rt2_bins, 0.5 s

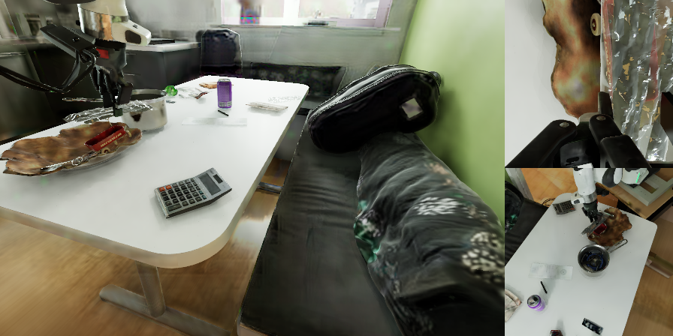R 498 156 130, -6 23 -97, -12 96 23, 37. Camera 266 -512 321, 66 56 -50, 66 -75 3

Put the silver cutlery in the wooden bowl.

0 86 170 124 138 128 144 255
